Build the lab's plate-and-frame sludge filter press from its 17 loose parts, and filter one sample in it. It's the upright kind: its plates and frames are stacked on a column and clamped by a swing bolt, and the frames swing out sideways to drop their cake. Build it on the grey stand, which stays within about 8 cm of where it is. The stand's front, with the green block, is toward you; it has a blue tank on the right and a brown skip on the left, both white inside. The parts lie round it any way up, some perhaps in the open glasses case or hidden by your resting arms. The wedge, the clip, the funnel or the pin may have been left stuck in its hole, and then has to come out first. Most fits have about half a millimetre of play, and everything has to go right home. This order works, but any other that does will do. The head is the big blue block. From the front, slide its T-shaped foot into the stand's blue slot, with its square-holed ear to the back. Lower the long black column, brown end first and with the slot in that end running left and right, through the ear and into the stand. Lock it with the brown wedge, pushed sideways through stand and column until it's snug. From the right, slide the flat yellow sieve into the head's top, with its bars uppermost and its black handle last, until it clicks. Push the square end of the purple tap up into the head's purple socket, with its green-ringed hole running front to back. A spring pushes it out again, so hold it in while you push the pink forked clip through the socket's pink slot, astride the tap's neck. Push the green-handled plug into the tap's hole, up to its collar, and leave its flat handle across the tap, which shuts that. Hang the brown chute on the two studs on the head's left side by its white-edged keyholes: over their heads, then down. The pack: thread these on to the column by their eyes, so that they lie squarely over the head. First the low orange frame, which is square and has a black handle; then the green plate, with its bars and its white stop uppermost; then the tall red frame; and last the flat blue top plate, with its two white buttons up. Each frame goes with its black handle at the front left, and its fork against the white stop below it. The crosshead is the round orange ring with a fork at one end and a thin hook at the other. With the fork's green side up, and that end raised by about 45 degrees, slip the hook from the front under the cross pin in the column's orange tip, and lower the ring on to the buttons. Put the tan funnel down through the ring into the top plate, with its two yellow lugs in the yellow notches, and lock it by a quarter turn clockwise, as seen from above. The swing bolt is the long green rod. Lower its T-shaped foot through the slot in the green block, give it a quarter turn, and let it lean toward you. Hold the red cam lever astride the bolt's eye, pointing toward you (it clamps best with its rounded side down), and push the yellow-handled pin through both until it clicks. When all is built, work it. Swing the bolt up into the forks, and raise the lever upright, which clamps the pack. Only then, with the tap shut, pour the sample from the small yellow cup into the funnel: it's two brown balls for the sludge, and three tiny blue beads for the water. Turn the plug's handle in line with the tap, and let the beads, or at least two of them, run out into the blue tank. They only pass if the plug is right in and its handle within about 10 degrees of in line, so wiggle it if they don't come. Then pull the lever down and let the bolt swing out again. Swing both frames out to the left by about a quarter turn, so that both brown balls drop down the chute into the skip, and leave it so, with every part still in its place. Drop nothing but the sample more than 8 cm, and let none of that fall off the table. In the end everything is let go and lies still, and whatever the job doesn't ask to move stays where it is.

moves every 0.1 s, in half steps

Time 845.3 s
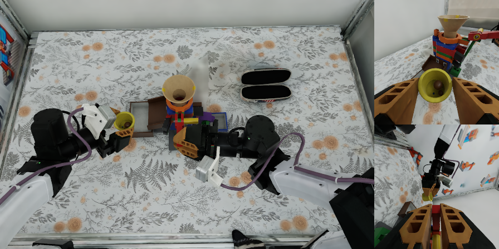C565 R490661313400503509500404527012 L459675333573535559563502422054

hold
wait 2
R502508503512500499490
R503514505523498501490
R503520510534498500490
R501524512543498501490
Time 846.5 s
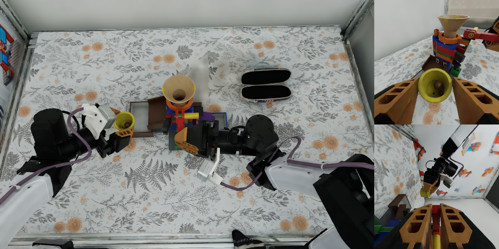C565 R491664316400500508500400501012 L459675333573535559563502422054

R499520508534500503490
R497520507531500502490
R498516504523500501490
R498512504516500501490
R498510501513500501490
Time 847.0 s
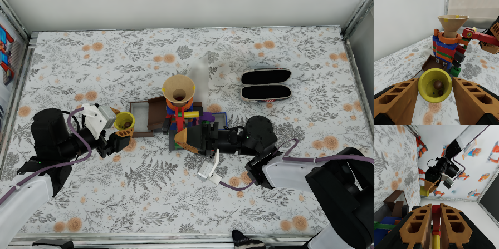C565 R491666317400499508500400490012 L459675333573535559563502422054

R498510501511500502490
R500510503510500500490
R500510503510500500490
R498508501507500500490
R498508501
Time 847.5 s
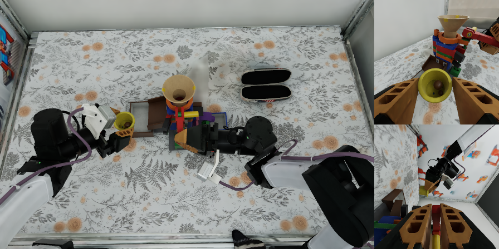C565 R491666317400498508501401486012 L459675333573535559563502422054

R498506501
R498506501
R500504503
R500504503
R500504503
R500504503
R500504503
R500504500
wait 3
R497504502502502499490
R495506506504504499490
R494506509507504500490
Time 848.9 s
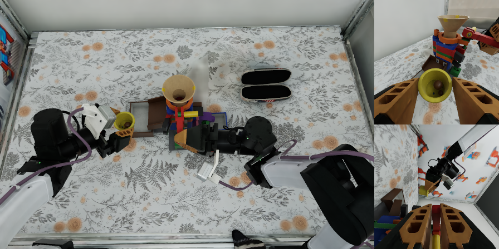C565 R491666317400498507501401484012 L459674333573535559563502422054

R494508509507504500490
R496506508506504501490
R496506505506504501490
R496502505504504499490
R497500507
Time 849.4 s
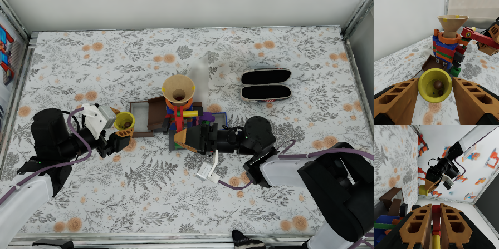C565 R490667318400498507501402482012 L459674333573535559563502422054

R497498507
R496494505
R498494504
R496494505
R499496506
R496494505
R496494505
R496494505
R499494506
R499494506
R499494506
R499496506
R499496506
R500496507
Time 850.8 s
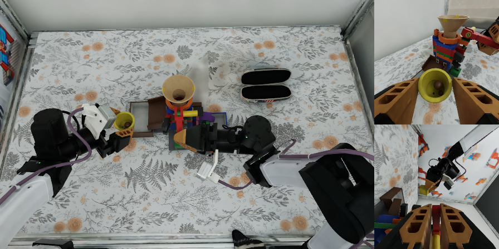C565 R490667318400498507500402482012 L459674333573535559563502422054

R500496507
R500496507
R498488504493506500490
R494482499484506502490
R497476500471506501490
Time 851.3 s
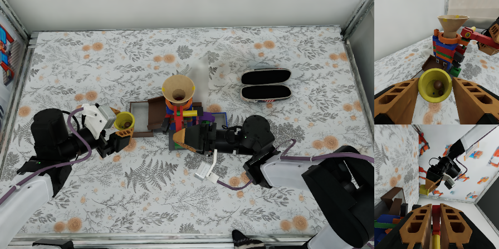C565 R490666318400500510498401484012 L459674333573535559563502422054

R500470497460502502490
R503462493448500503490
R501458492442498505490
R501456492437496505490
R499456491437492505490
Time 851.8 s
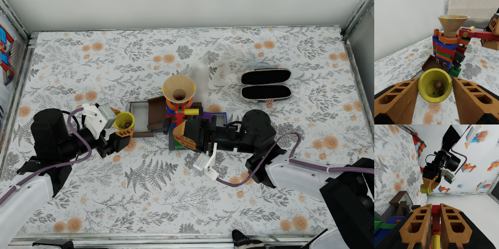C565 R490663320401505514496401511012 L459674333573535559563502422054

R499456491436492507490
R499456491436492507490
R499456491434492508490
R500456493434492508490
R501456494434490508490
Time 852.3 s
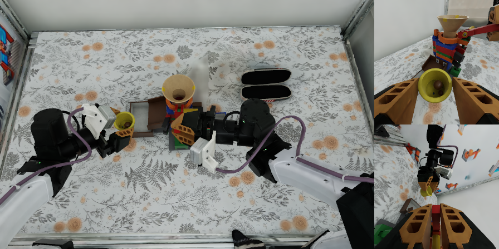C565 R489659321401509514497409540012 L459674333573535559563502422054

R502456496434490508490
R505464494450490509490
R507472490467492509490
R508478487479492508490
R508480487484490509490
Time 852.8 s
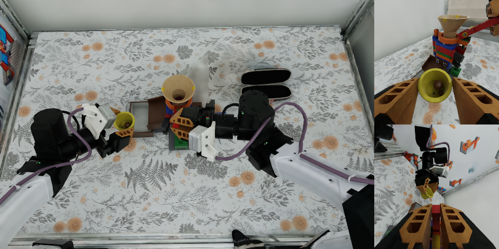C565 R489656322401511513499420560012 L459674333573535559563502422054

R507480485486490508490
R507482485487490507490
R504484485490490507490
R502484486493492505490
R500486486496492505490
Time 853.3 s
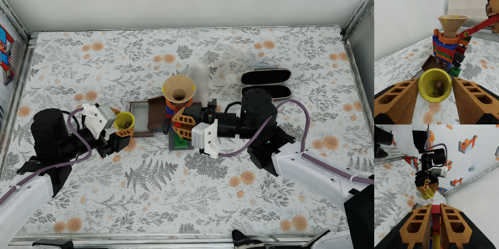C565 R490655322401510511499423564012 L459674333573535559563502422054

R498488487500492503490
R497490490502494503490
R497490492504496502490
R498492497507498503490
R499492498507500503490
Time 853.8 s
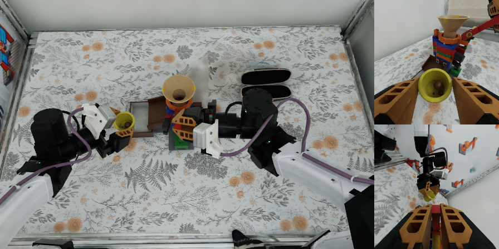C565 R490654321401510508498426567012 L459674333573535559563502422054

R499492498507500503490
R499492498507500503490
R498492501507500503490
R498492501507500503490
R500494500506500501490
R500492500506500501490
R500492500
R500494500
R500494500
R500494500
R500494500
R501496502507500503490
R503496500508498504490
R504498499511496505490
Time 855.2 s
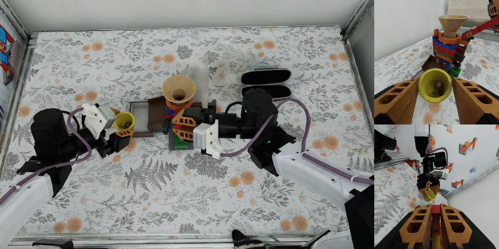C565 R490654321401510508498425566012 L459674333573535559563502422054

R505500497512494506490
R505504497519494506490
R504508499523496505490
R503512500528498505490
R501514502531498505490
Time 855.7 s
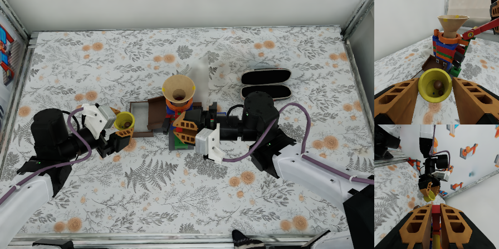C565 R490655319401508506497420560012 L459674333573535559563502422054

R500512503528500505490
R498512504525500504490
R499508506521500505490
R497506507518500504490
R497502507513500505490
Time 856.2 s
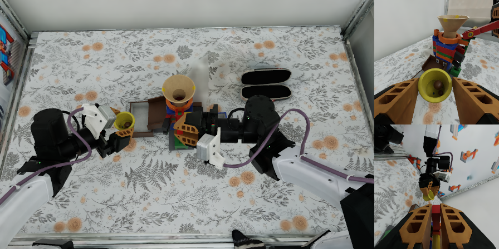C565 R491656319400507506497415552012 L459674333573535559563502422054

R497498507511500505490
R497496507511500505490
R497492507511500505490
R497490507511500505490
R497486507511500505490
R497486507511500505490
R497486507511500505490
R497486507511500505490
R497486507511500505490
R497488507510500503490
R497488507510500503490
R497486507508500504490
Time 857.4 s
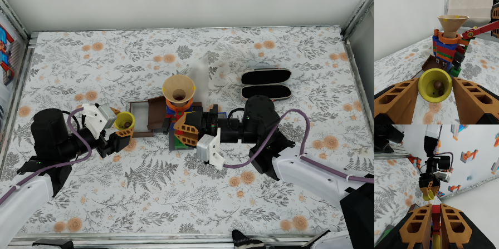C565 R491656319400507506497414551012 L459674333573535559563502422054

R497486507508500504490
R499486506506500505490
R498486504505500504490
R498486504
R500486503
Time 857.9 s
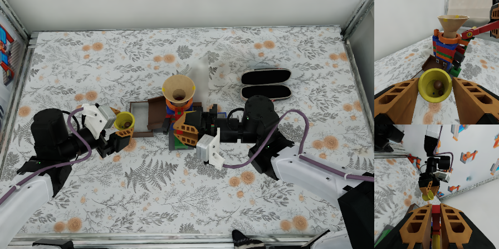C565 R490657319400507506497413550012 L459674333573535559563502422054

R500486503
R501492504505502504490
R501496504508502504490
R501504504513502505490
R501510502518502504490
R502514499524502503490
R504516495527502503490
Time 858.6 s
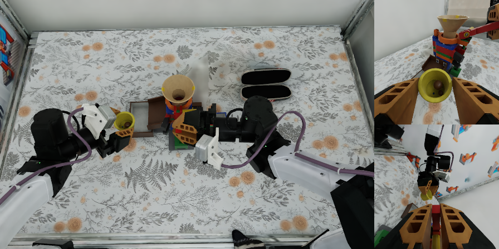C565 R490657320400505506498411546012 L459674333573535559563502422054

R506518491528502502490
R506520488531502502490
R506522488533504501490
R505522489533504501490
R505520489533504501490
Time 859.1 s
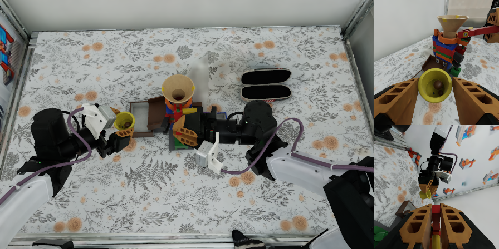C565 R490659320400503506499405531012 L459674333573535559563502422054

R505520489531504502490
R505518489530504501490
R503516488530504501490
R503514488527504500490
R505510489526504501490
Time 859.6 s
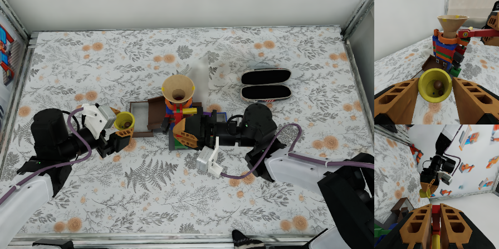C565 R490661319400502506499402519012 L459674333573535559563502422054

R504506492521504502490
R503500490518504502490
R505494489514504502490
R505492489514504502490
R506492491514504502490
R505492489514504502490
R505492489512504503490
R505492489512504503490
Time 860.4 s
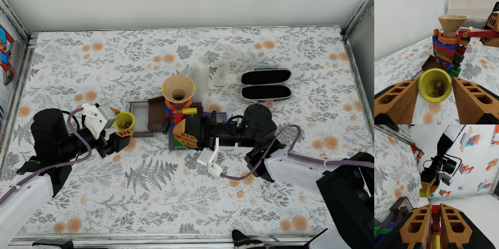C565 R490662319400502506499401516012 L459674333573535559563502422054

R505492489512504503490
R504490492511506502490
R505490497507506503490
R503488498504504502490
R502488499
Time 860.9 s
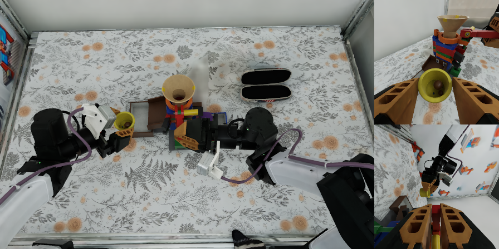C565 R491662318400502507499401511012 L459674333573535559563502422054

R501488502
R501488502
R501488502
R501490502
R501488502
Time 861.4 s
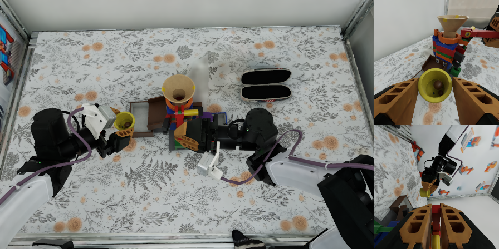C565 R491662318400502508499401511012 L459674333573535559563502422054

R501490502
R501490502
R498490501
R498490501
R497494500507502503490
R496500501511502502490
R496508501518502502490
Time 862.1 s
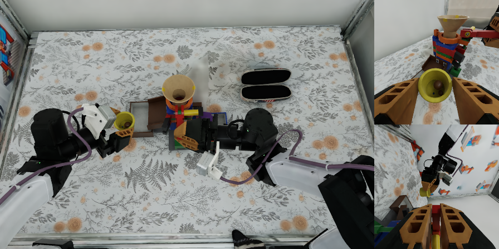C565 R491662318400502509499401512012 L459674333573535559563502422054

R497518500527502503490
R497522500532500504490
R496526501537500503490
R493528505540500504490
R493530505540500504490
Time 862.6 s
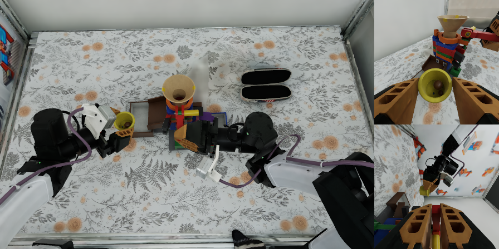C565 R491664318400501509499400501012 L459674333573535559563502422054

R495528503538500502490
R495526503537500503490
R497522502531500502490
R498518504527500503490
R498514504524500503490
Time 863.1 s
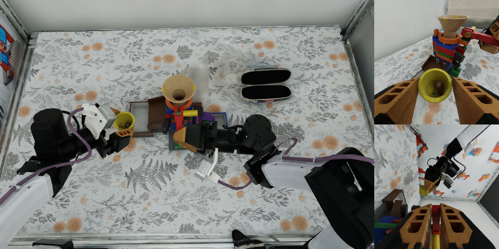C565 R490665318400499509500401489012 L459674333573535559563502422054

R497510502523498501490
R497504502521498502490
R497500502521498502490
R497496502520498503490
R497494502518498502490
R497494502518498502490
R497494502518498502490
R497494502518498502490
R497494502518498502490
R497494502517500503490
R498492504517500503490
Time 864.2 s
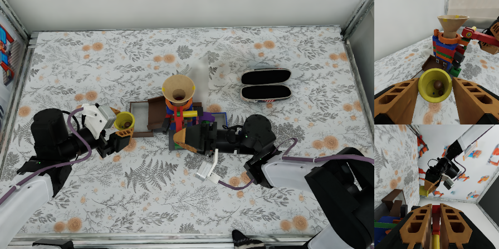C565 R490666317400500508499401487012 L459674333573535559563502422054

R496492505514502502490
R497490507512502503490
R497488507511502505490
R497488507508502504490
R497488507506502505490
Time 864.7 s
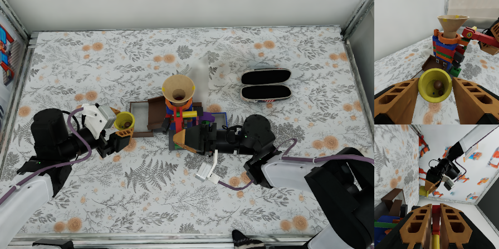C565 R490666317400500507498401484012 L459674333573535559563502422054

R499486506506502505490
R499486506506502505490
R499486506506502505490
R499486506506502505490
R501486504506502505490
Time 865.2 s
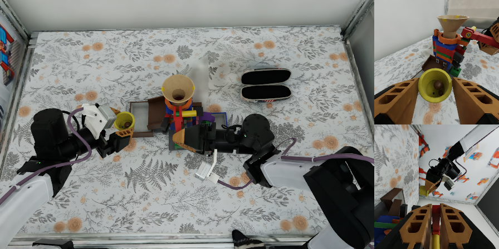C565 R490666317400500507498401483012 L459674333573535559563502422054

R502486503506502505490
R501486502506500505490
R501486502506500505490
R502486499506500505490
R502486499506500505490
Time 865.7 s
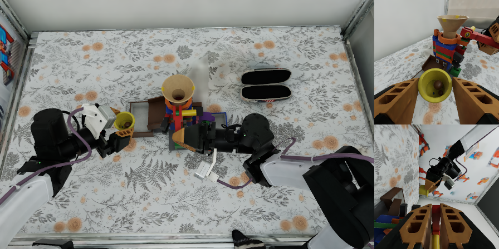C565 R489666318400500508498401483012 L459674333573535559563502422054

R502486499506500505490
R503486498506500505490
R502486496506500505490
R504480495493498505490
R505474494483498504490
R507468493471498504490
R507462490459498505490
R507456490448498503490
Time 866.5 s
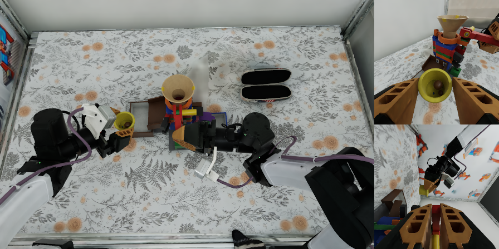C565 R490665318400500509499400492012 L459674333573535559563502422054

R509452491442498502490
R507452493440498501490
R508452494437498501490
R508450497437498501490
R509450499435498502490
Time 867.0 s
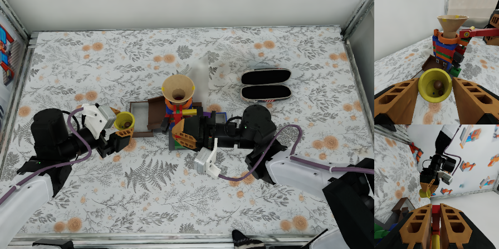C565 R489660319400504509498403524012 L459674333573535559563502422054

R508450501435498502490
R510450500435496502490
R511452502434496500490
R511454502432496502490
R512458499441496500490
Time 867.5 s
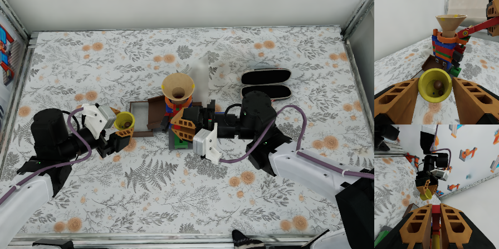C565 R489655322401507508498416554012 L459674333573535559563502422054

R510464497450496502490
R511468495457496501490
R513470493460496502490
R511472492470496502490
R511474492477498502490
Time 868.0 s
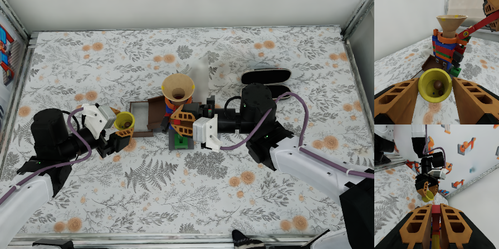C565 R489653323401509506498427569012 L459674333573535559563502422054

R510476490484498502490
R512476489487498502490
R512476489487498502490
R512476489487498502490
R510476490490498503490
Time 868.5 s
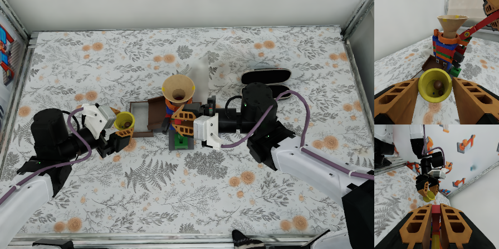C565 R490653323401509506498431572012 L459674333573535559563502422054

R507478493494496502490
R503480490
R501482492
R503482490505496504490
R500484490505496504490
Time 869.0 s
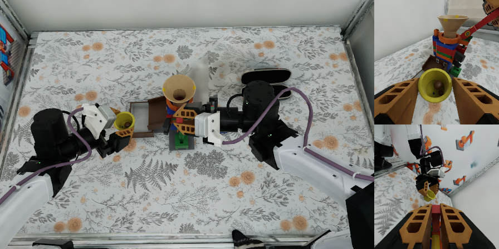C565 R491653324401510507498435576012 L459674333573535559563502422054

R500484490508496504490
R499484491508496504490
R499484491508496504490
R499486491508496504490
R497486492508496504490
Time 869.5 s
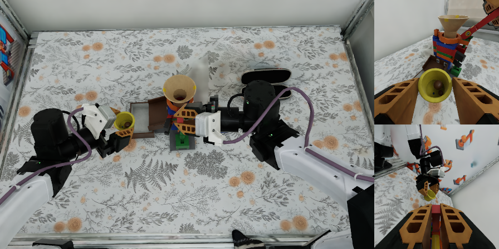C565 R491653324401511507498435576012 L459674333573535559563502422054

R497486492508496504490
R497486492508496504490
R497486492508496504490
R498486494509496506490
R497486495511496505490
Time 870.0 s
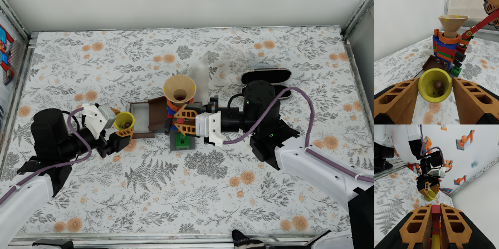C565 R491652323401511506498436577012 L459674333573535559563502422054

R498486497511498505490
R498486497511498505490
R497486500511498505490
R497486500511498505490
R497486500511500505490
R497486500509500506490
R497486500509500506490
R498486501509500506490
R501484504502498506490
R503484508495496503490
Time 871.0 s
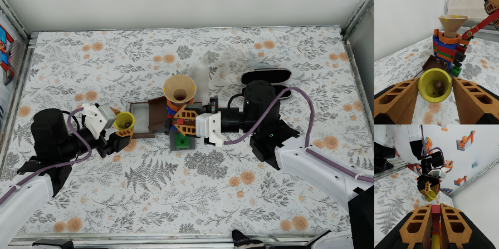C565 R491652323401511505497436577012 L459674333573535559563502422054

R501482509488494504490
R502480513481494504490
R501478522471496504490
R500478527462498502490
R498478531455498503490
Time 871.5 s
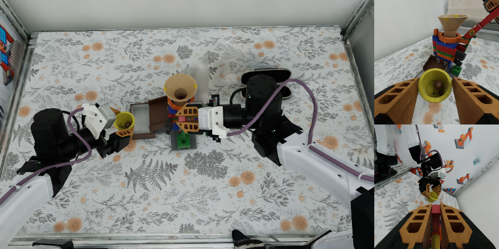C565 R492650323401511502496446584012 L459674333573535559563502422054

R494482533452498502490
R494490536447496501490
R492502540443498499490
R491518543440498496490
R489532540437498494490
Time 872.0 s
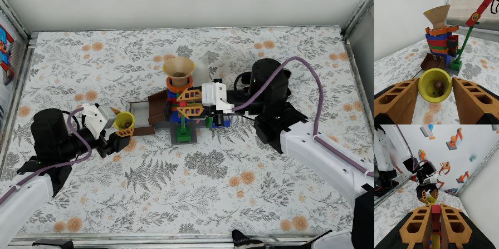C565 R493642327400508501497462593012 L459674333573535559563502422054

R488544531443496492490
R488548528443496492490
R489548530441498490490
R489546533443498492490
R490544531445498492490
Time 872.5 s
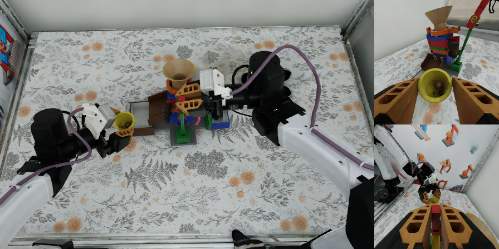C565 R492642330400509498496478598012 L459674333573535559563502422054

R491544529453498492490
R491544521458498493490
R491546519464498494490
R491546519465498493490
R491546519468498493490
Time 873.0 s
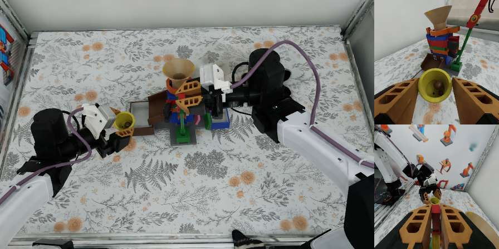C565 R492642331400509497496485599012 L459674333573535559563502422054

R491546519468498493490
R493546517471498494490
R495538511475500493490
R497524507485500496490
R499512508493504497490
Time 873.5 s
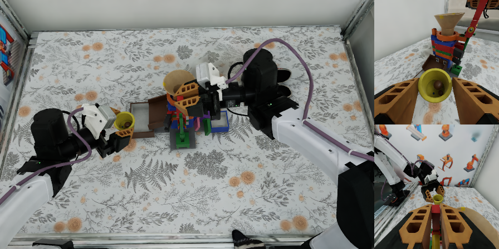C565 R491647332401510494493498600012 L459674333573535559563502422054

R499508508
R500506507
R500506507
R500506507
R500504507
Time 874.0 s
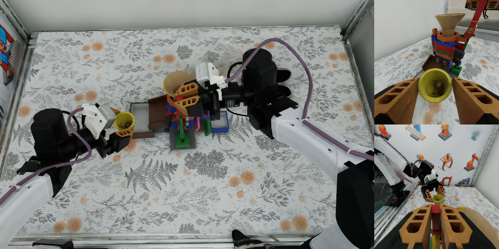C565 R491647332401510494494499600012 L459674333573535559563502422054

R500504507
R501502504
R501502504
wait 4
R501504502
R500504500
R500506500
R500508500
R500510500
R500510500
R500512500
R500514500
R500514500
R500514500
R500514500
R500514500
R500514500
